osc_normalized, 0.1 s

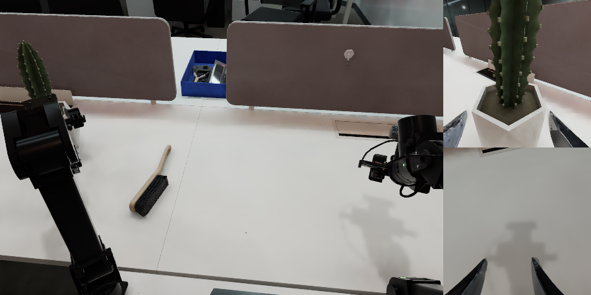R 272 -316 168, 61 -16 -78, -25 -97 0, 50. L 397 591 187, 79 61 -2, 61 -79 -1, 87. Camera -276 26 698, 75 8 -65, 11 -99 0

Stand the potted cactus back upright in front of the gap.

[0.000, 0.000, 0.000, 0.000, 0.000, 0.000, -0.14, 0.033, 0.031, 0.013, 0.004, -0.006, -0.002, -0.99]
